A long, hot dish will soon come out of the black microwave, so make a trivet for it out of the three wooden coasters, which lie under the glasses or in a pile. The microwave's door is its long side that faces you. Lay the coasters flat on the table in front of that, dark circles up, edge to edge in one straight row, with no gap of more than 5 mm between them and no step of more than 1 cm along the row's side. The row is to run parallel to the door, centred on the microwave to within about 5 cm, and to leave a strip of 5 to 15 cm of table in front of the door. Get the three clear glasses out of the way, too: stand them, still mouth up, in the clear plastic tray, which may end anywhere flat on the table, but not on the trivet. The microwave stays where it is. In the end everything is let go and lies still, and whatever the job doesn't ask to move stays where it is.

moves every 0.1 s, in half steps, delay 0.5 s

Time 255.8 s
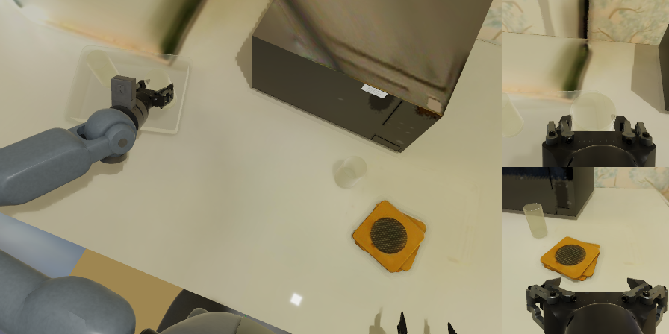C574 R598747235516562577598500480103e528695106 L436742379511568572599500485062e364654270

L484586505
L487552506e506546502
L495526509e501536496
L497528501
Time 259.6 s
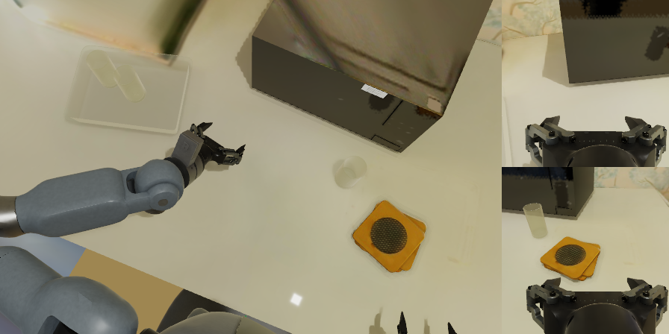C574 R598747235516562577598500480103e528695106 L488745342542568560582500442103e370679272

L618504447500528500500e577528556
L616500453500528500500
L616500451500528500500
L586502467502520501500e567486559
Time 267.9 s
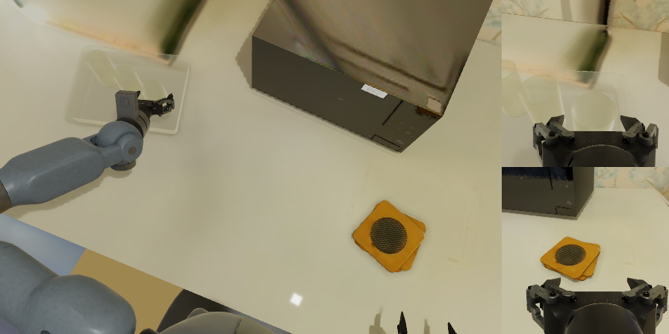C574 R598747235515562577598500481103e531695106 L431762380505567574600500493090e367663273

R535544543494454498493 L516478404497548501500
R537544543496454499500 L520498416497554501500
R540544544496456499493 L514512423497554503500
R539546542494456498500 L510508430499554502500e521440494
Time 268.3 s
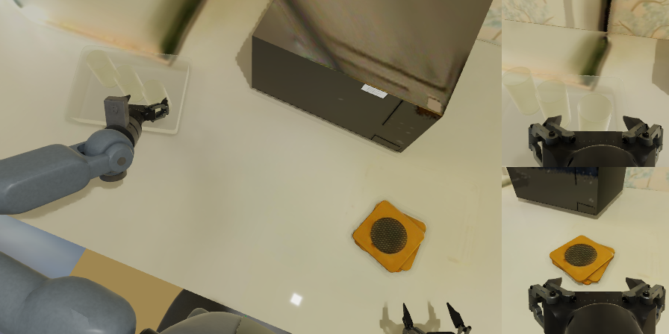C574 R600752243494562578600500508099e555695109 L430749370507566574600500491099e364649268

R540546544495456496494 L507508433499552502500e520452502
R542546545497456497500 L504510434499552504500
R539546544499460497494 L506508435499552502500
R538546546499464497500 L505506439499552502500
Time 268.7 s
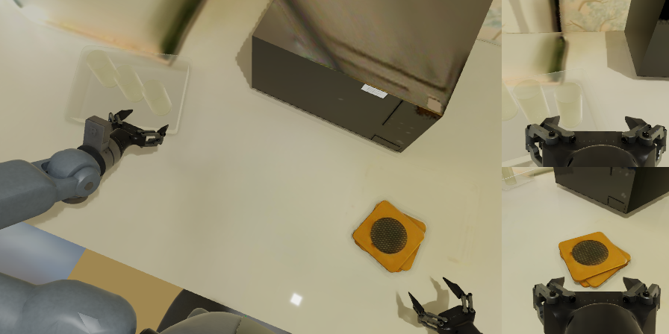C574 R605760252468564570591499542091e585693123 L435744352533567567590500456103e365627260

R526536536498476499500 L499504456499538502500
R523524528500486500500e524498571 L498502474502524501500
R514514509500492500500e519484531 L499502489502512501500
R510506501
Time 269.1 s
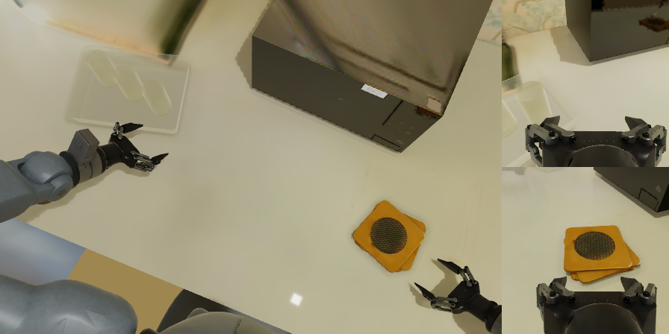C574 R610769260448567553571500570085e602696146 L440744337557567548565500424103e368619259

R505500497
hold
hold
hold
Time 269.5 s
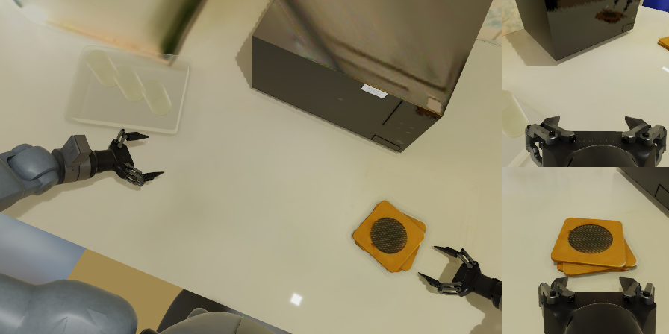C574 R614776266440567544558499581082e606702164 L441745329567567533544500410103e368618260

hold
R498506499
R497510501
R497514501
R497514503e510484501
R498514506e515480500
R502514501
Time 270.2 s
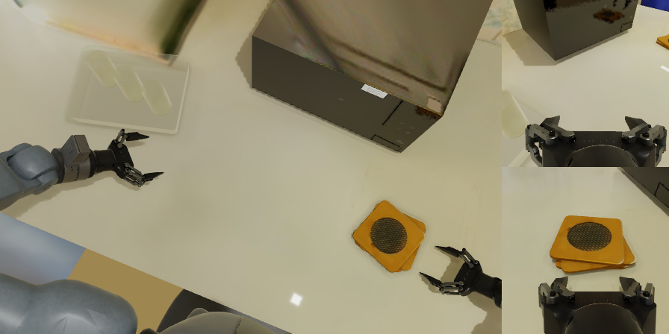C574 R615776266440567543558499582082e607701166 L441745329567567532543501410103e368619260

R501512503
R501510503
R501510504e508490502
R501510503e510486503
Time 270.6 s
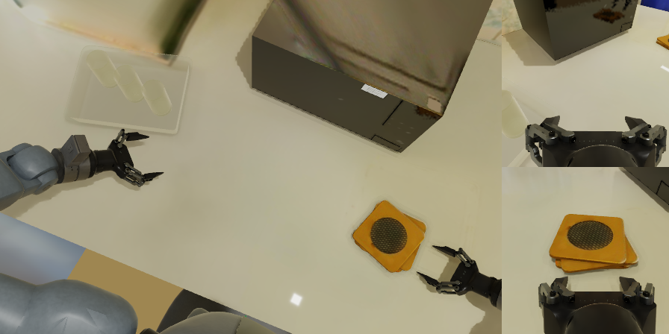C574 R614779267439567543558500582082e608700166 L441745329567567532543501410103e368619260

R504510499
R504510501
R502512501
R500500500
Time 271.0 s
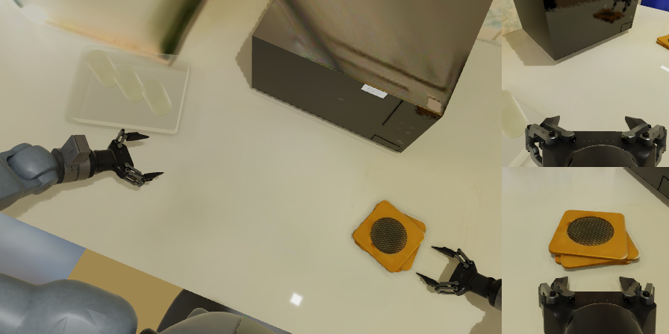C574 R614781267439567543558500582082e609699167 L441745329567567532543501410103e368619260

R500500500
hold
hold
hold
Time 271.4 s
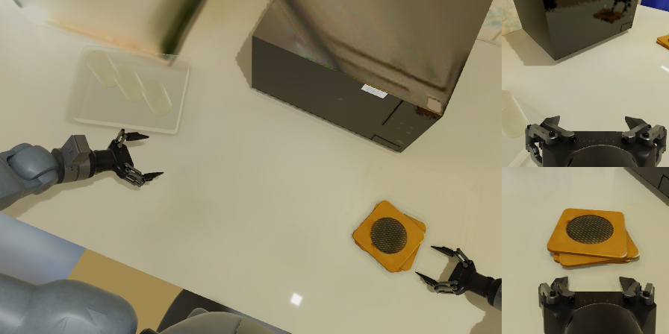C574 R614782267440567543558499582082e610697168 L441745329567567532543501410103e368619260

R492502506
R484500512
R477500514
R476500515
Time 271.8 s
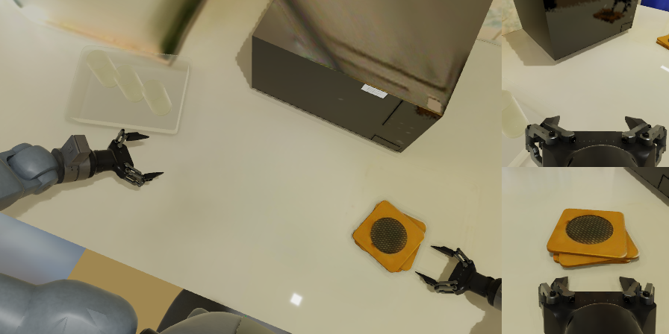C574 R614782267440567543558499582082e610697168 L441745329567567532543501410103e368619260

R474502515e505492497
R474502517e505490497
R468500521501504498500
R460500527501508498500
R444500530500512500500
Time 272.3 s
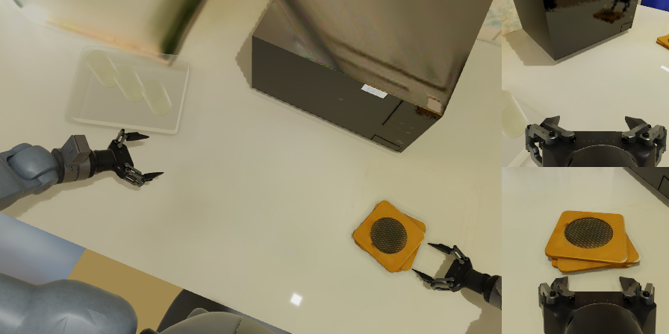C574 R612782269440567543558499581082e610697168 L441745329567567532543501410103e368619260

R438500537500518500500
R437500545499506502500
R442500551499494502500
R459500556502484501500
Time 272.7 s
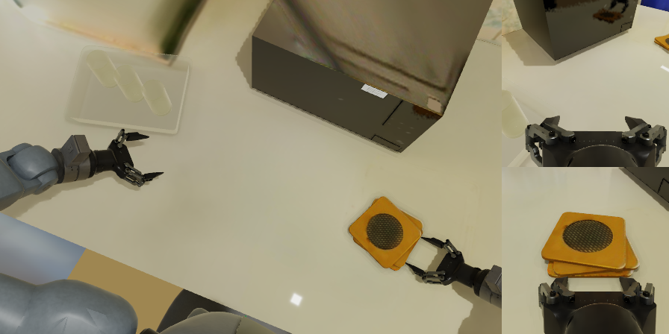C574 R607782274442568545561499580082e610696167 L441745329567567532543501410103e368619260

R472500550502476501500
R482500551500474500500
R484500550500474500500
R472500548500476500500
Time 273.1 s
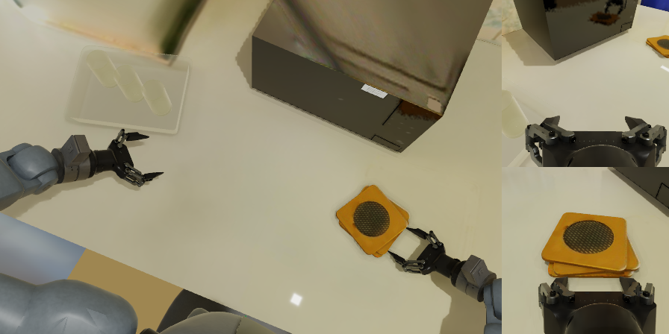C574 R596782282445568549566499575082e609698166 L441745329567567532543501410103e368619260

R462500547500480500500
R462500534500490500500
R468500521
R485502508
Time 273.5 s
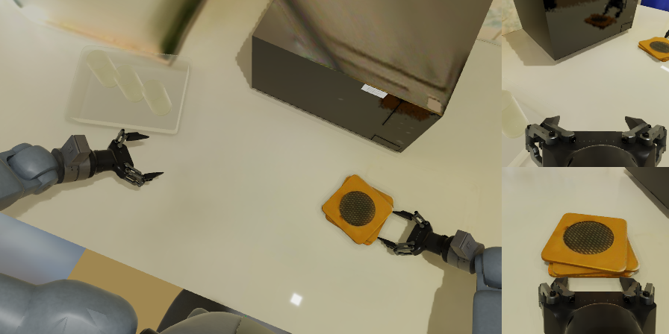C574 R589782291437567539552499585082e607703181 L441745329567567532543501410103e368619260

R489500503
R496500501
hold
hold
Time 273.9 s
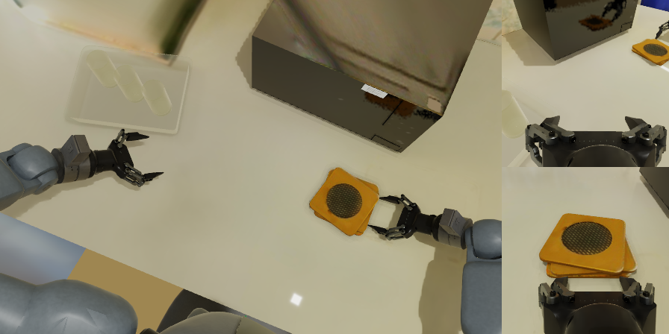C574 R582782299433567532542499591082e605705193 L441745329567567532543501410103e368619260

hold
R505496497500496500500
R511492493
R509490497500494500500
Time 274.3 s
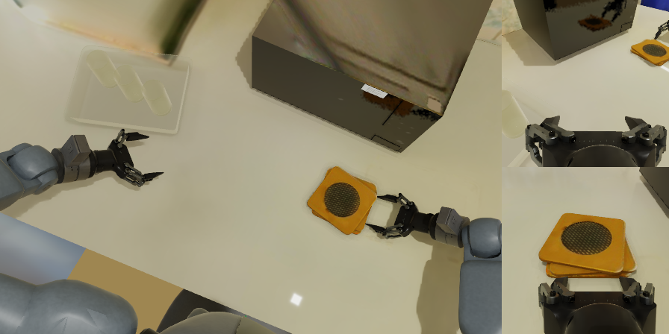C574 R581782300433567532542499591082e605705194 L441745329567567532543501410103e368619260

R501490498500492500500
R489492507e510484514
R480496510e510484509
R469498513
R458498518
R445498522
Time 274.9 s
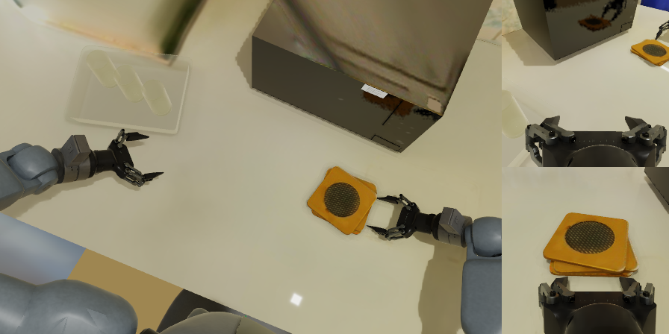C574 R582781299432567529539499592082e606705194 L441745329567567532543501410103e368619260

R438500522500502500500
R436498522
R435498519502502501500
R436498522502504501500
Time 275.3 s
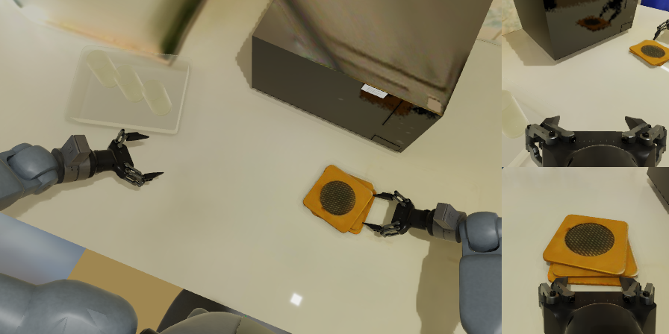C574 R577780301432568528538499592082e606703196 L441745329567567532543501410103e368619260

R436500522
R436498524499502502500
R440498525
R452500518
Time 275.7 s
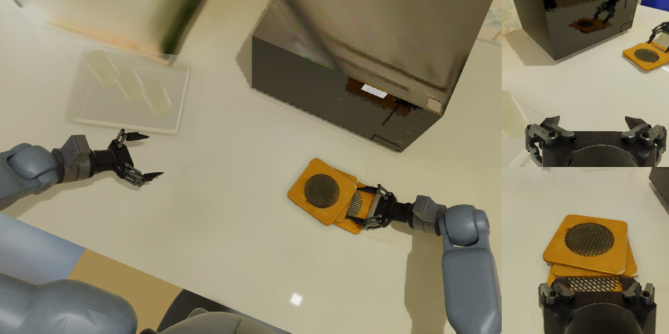C574 R566780306433568530540499592082e604705197 L441745329567567532543501410103e368619260

R466498514
R477498512
R480498510
R487498506
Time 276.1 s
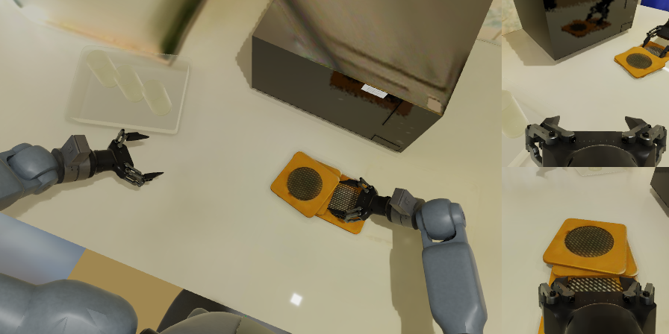C574 R554780311433568532542499591082e602708199 L441745329567567532543501410103e368619260

R497498503
hold
hold
hold
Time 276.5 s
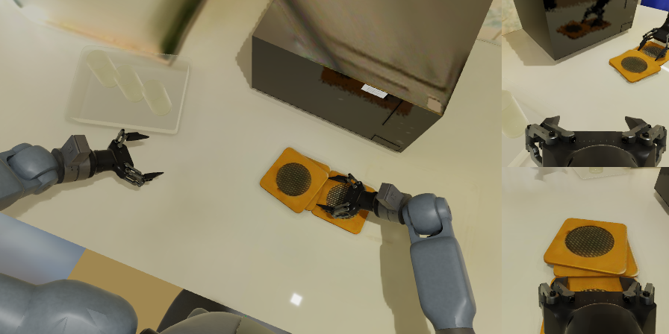C574 R547780313433567531542500591082e600710201 L441745329567567532543501410103e368619260

hold
R498498499501506498500
R497498497501512498500
R488500490500514500500
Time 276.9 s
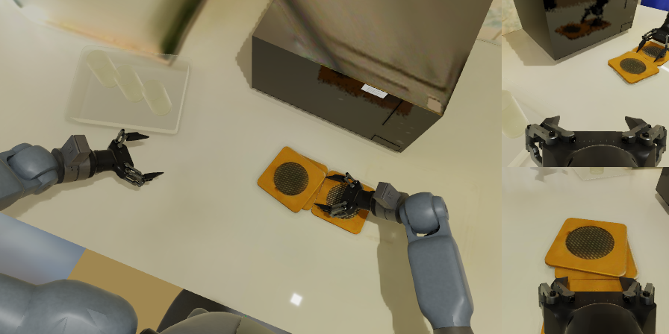C574 R546780313433567531542500591082e600710202 L441745329567567532543501410103e368619260

R487498489499518502500
R487496489501516503500
R487496488502514501500
R490498491500514500500
R488496492499512502500
R484496503
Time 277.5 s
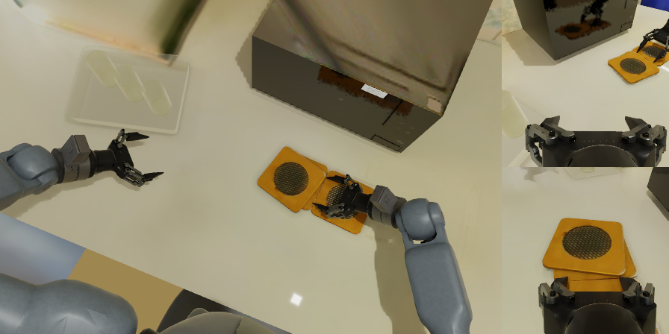C574 R545780313437568538550499586082e600711197 L441745329567567532543501410103e368619260

R480498510
R471498526500492500500
R466500535500486500500
R463498545500482500500
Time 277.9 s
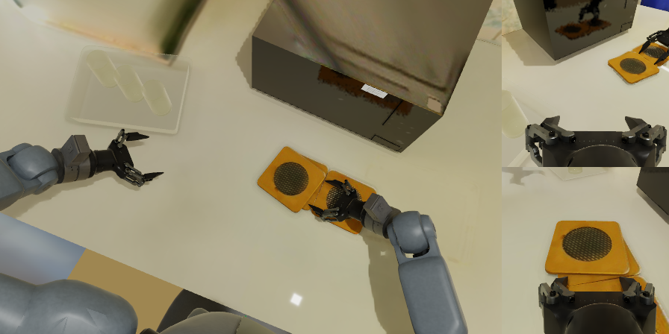C574 R543780312441568544559499580082e599713191 L441745329567567532543501410103e368619260

R465502543500480500500
R461500542500482500500
R463504538500484500500
R454504533500488500500
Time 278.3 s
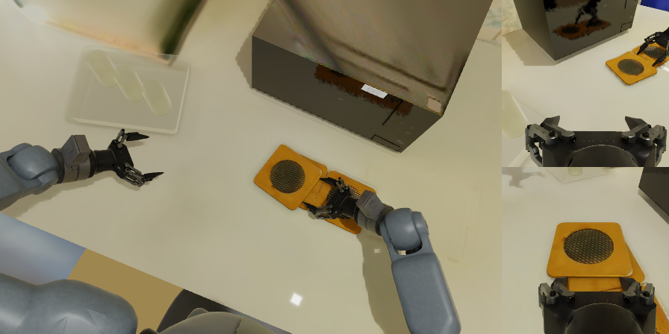C574 R538780315440568543558499582082e597714194 L441745329567567532543501410103e368619260

R454504532498494499500e465510543
R450502526e464514533
R450498526
R462500519
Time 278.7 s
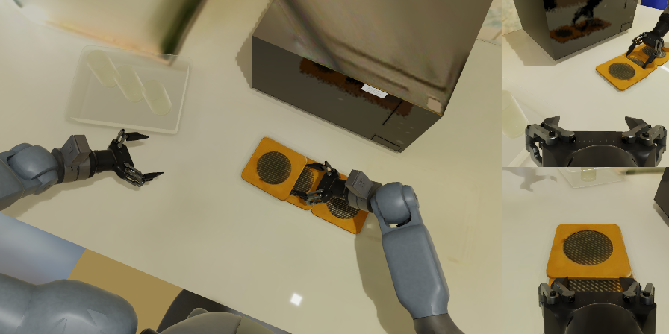C574 R530780323435567535546499589082e593714208 L441745329567567532543501410103e368619260

R474500515
R482502511
R485502508
R491502503
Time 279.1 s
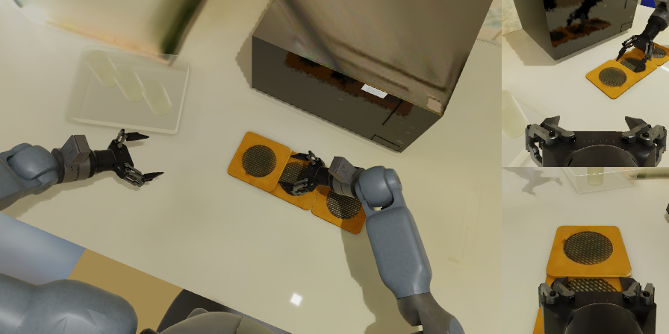C574 R520780329433568532542499591082e587715217 L441745329567567532543501410103e368619260

hold
hold
hold
hold
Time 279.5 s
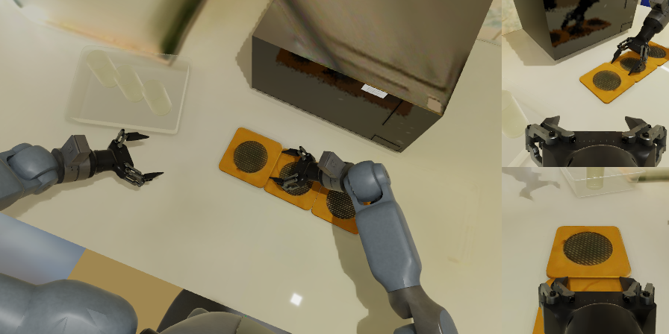C574 R514780332433567532542499591082e584716220 L441745329567567532543501410103e368619260

hold
R511484491
R525468481500504500500
R548438463502508501510
R556418449502508501510
R562406444502508501516
R558404443501508503511
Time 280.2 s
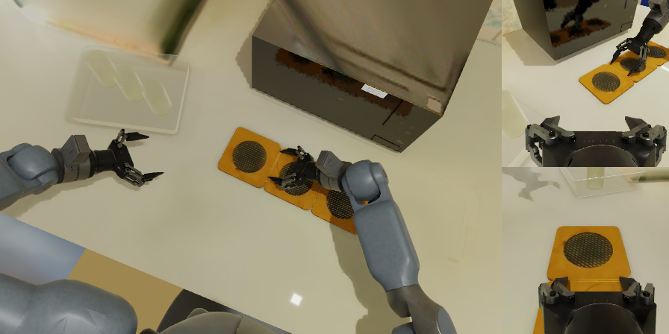C574 R514780332434568532542499591082e584716220 L441745329567567532543501410103e368619260

R544428453501506503510
R529448467502504501505
R509474480
R501490492
